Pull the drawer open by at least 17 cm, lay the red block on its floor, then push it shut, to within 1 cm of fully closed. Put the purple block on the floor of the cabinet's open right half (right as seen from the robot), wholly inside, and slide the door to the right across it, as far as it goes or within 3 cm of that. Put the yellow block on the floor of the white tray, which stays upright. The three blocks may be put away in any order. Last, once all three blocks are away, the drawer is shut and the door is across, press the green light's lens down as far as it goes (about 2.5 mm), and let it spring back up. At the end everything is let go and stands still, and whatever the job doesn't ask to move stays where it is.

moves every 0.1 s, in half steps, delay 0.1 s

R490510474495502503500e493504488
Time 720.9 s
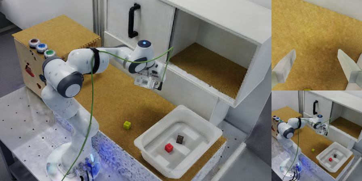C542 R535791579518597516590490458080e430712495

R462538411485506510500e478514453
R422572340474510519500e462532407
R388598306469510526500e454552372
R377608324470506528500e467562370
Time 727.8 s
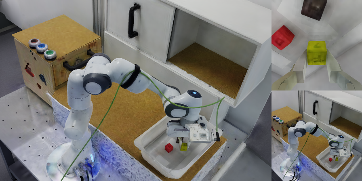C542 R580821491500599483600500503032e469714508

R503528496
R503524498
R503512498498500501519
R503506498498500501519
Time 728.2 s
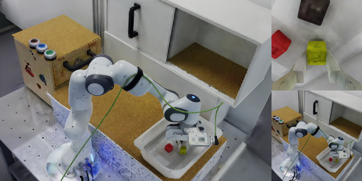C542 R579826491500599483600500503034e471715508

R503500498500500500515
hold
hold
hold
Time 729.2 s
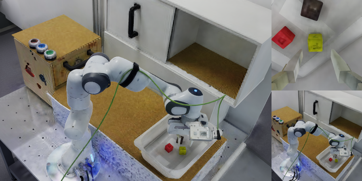C542 R580814495500599490600499497057e467713508

R496506539525520495500
R495498544527520494500
R490498544527520494500
R494500526516512496500
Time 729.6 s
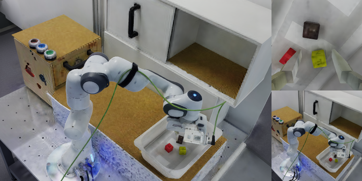C542 R579815504503600509598499481058e465713508

R497502520512510498500
R497500524515512498500
R497500527517512497500
R495500516510508497500
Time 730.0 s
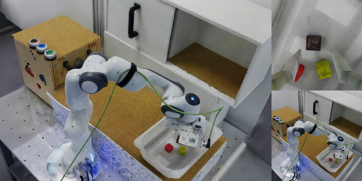C542 R579815508505598519596500473058e464712508

R497504511505504497500
R498508508503502498500
R498514508503504498500
R500514509506504499500
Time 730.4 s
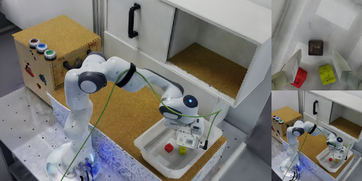C542 R578816510507597522595500470058e463712508

R500514509506504499500
R501508506
hold
hold
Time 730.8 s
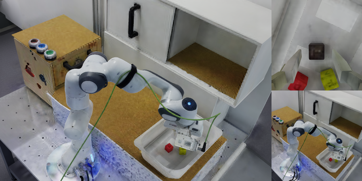C542 R578818511508597525595500469058e464712508

hold
R500514500
R500528500
R500540500
R503540501
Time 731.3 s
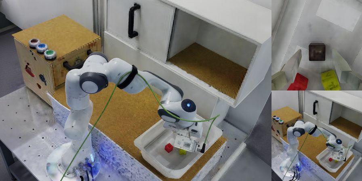C542 R578823511508597525595500469058e465713508

R501520502500500500460
R500506500500500500460
R500498500500500500460
R500498500500500500469
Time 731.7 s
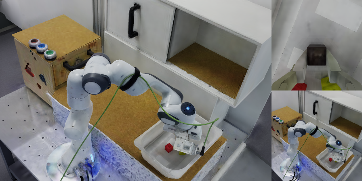C542 R578826511508597525595500469032e467713508

R500500500500500500469
R500500500500500500469
R499458503
R500418504
R505396525
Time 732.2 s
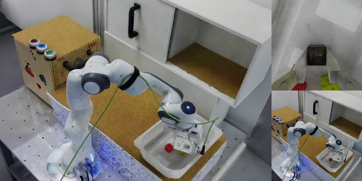C542 R579818512509596525595500469032e465713508

R509412541
R510466531
R504496507
R499508489
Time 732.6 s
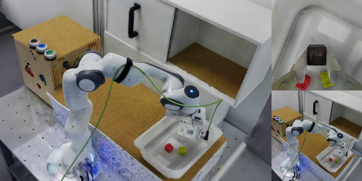C542 R580806517508597525595500469032e460711510

R503504496
R504500503
hold
hold
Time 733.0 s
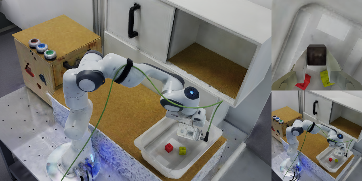C542 R580807517508597525595500469032e461712509

hold
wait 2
R507470533502508499490
R512440567503514498490
R512420592504516495490
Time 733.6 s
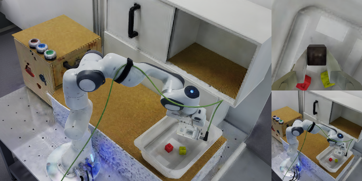C542 R582801523511596525593499463032e460711510

R508426585505516497490
R511436574505516497490
R515434576508516498490
R513428582506516499490
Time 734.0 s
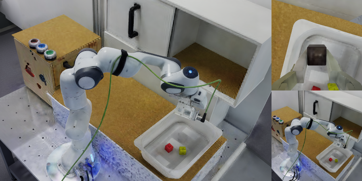C542 R585786541517595528588498452032e456711513

R510428579506516499490
R511430578505516497490
R513432577505516497490
R514442570503514498490
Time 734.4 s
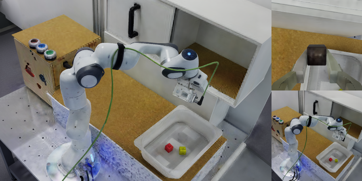C542 R587771558523593530581499441032e456711515

R513448564503512498490
R513464552502512499490
R510472547502510499490
R513480548502506499490
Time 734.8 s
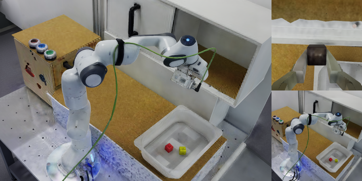C542 R590763570526592530576499435032e459711516

R514482550502504499490
R517488550
R517492552
R517498552
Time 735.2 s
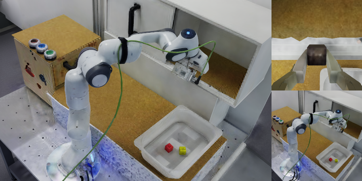C542 R593760581528591530574499433032e464713518

R519502551
R517504552
R517504552
R516510546
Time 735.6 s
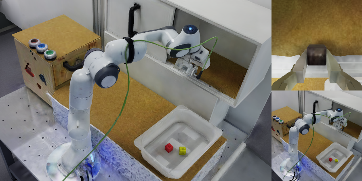C542 R597761592527591530574500433032e472716521

R517520539
R512526521
R507524508
R499510498500500500519
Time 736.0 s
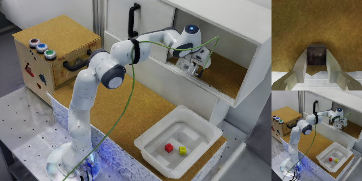C542 R599766597527592530574500433032e476718522

R497500499500500500519
R496498500500500500515
R496500500
R496500500
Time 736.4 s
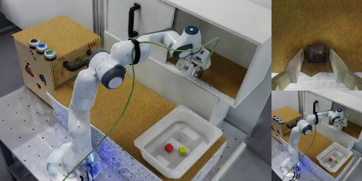C542 R599766597527591530574500433049e476718522

hold
hold
R483464486503500498500
R468428472504500495500
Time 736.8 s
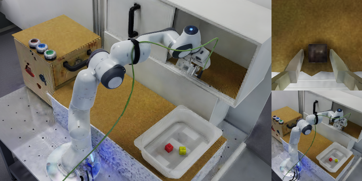C542 R598765597528591531574500433049e473716522

R453426464504500495511
R448456472502500499511
R458484482503498498505
R462478480
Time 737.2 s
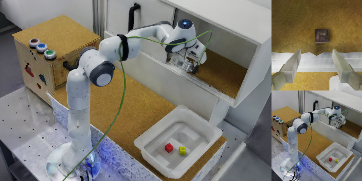C542 R589753591530590533574500433059e462712519

R457468476503500496500
R455470477503500498500
R456474479
R458474478503498498500
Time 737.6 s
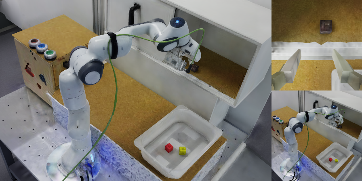C542 R580746586532588535574500433059e451710518

R456470479
R453472478503500496500
R474486487
R493498495
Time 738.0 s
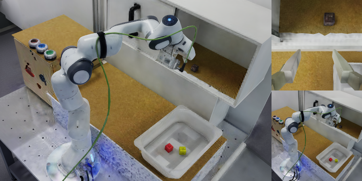C542 R571740582534587536574499433059e443710516

R505506502
R505502502
hold
hold
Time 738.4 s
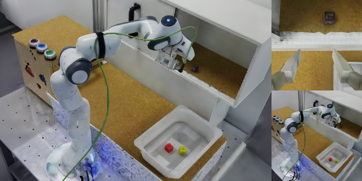C542 R572741583534587536574499433059e441710516

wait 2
R485496518e493500499
R443482562502500499500e470502499
R380468613503500498500e437504494
R320460641503500494500e407508485
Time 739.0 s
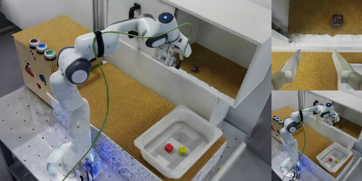C542 R560737596533586539575501434059e435710515

R287464639504502491500e395516471
R277472622507504492500e402522459
R281480596509502491500e413526450
R305488565509502491500e429528446
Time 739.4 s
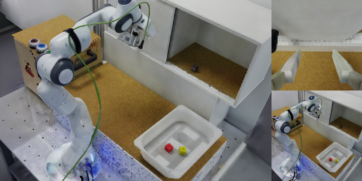C542 R512730623538582543575499434059e417714508

R348496536508504493500e446526452
R414500518505502497500e472516470
R478500505e492504490
R511502499
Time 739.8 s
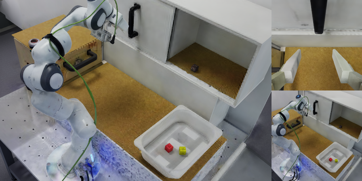C542 R490729628541579545574500433059e408718501

R507502501
hold
hold
hold
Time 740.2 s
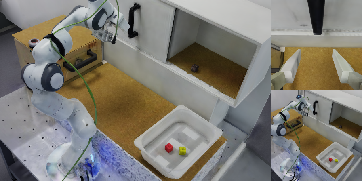C542 R491729628541579545575500433059e409718501

hold
R511504512
R522508522
R529510532
R530508534
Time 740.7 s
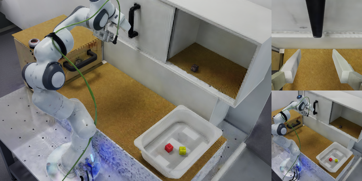C542 R494731632541579545575500433059e411716504

R526506531
R525506529
R526506531
R526506531
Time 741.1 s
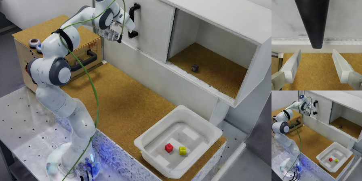C542 R500732637541579545575500433059e416714509

R526508531
R526508531
R515504519500500500460
R505500509500500500460
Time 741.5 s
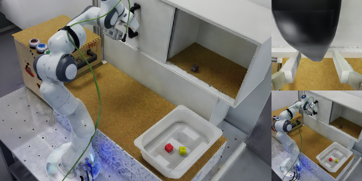C542 R504734643541579545575500433045e421712512

R499496498500500500460
R499498498500500500473
R499498498500500500473
R499498498500500500473
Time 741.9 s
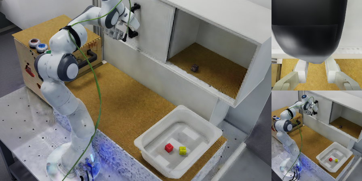C542 R505734643541579545575500433028e422712513

R521498479
R543498458
R558498445
R558498445
R549498452
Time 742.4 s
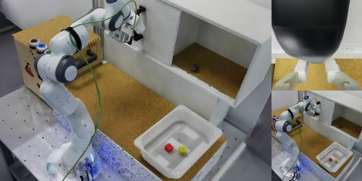C542 R515734633541579545574499433027e421712511

R546498456
R549498452
R551498451
R551498451
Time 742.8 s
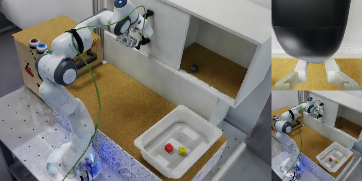C542 R526734624541579545574499433027e422712509

R549498452
R549498452
R549498452
R551498451
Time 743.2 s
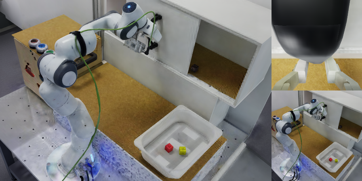C542 R537735614541579545574499433027e424712508

R551498451
R549498452
R549498452
R549498452
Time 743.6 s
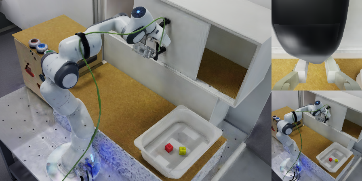C542 R548735604542579545574499433027e427711507

R551498451
R551498451
R551498451
R551498451
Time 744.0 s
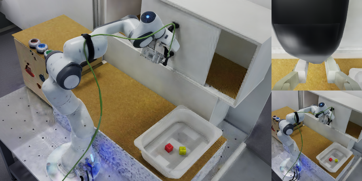C542 R558735594542579545574499433027e431710507

R551498451
R552498450
R552498450
R552498450
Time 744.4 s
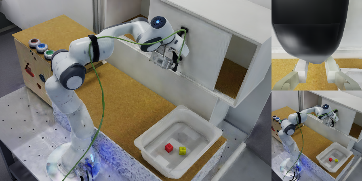C542 R570735584542579545574499433027e437710508

R551498451
R551498451
R551498451
R552498450
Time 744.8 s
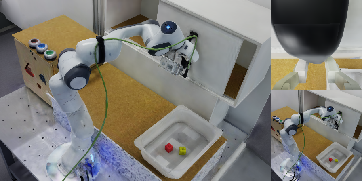C542 R580735574542579545574499433027e443710509

R531498469
R517496481
R510496490
R507496492501500502532
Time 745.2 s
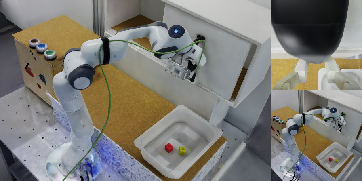C542 R586736569541579545574499433027e447710510

R505496493501500502532
R501498497500500500525
R502506503500500500506
R504506503
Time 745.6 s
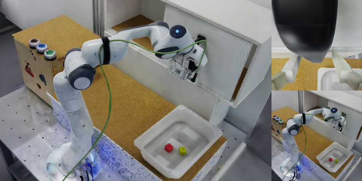C542 R586735568541579546574500433057e447710510

R502504503
hold
R482482480
R465462458
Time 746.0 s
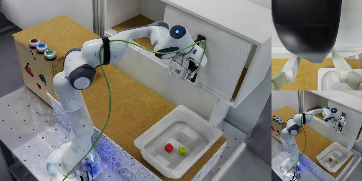C542 R586734567541579546574500433058e445710509

R447448442
R447452445
R474480473
R494500494
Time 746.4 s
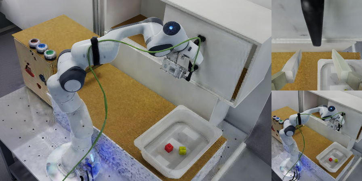C542 R577724557542579546574500433058e439710506

R505508504
hold
hold
hold
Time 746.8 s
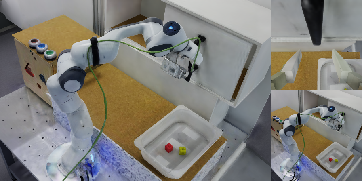C542 R577725558541579546574500433058e439710506

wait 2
R492502511e498500501
R476512543498496505500e497500504
R452524591501494513500e495500507
R426534630499494519500e494500510
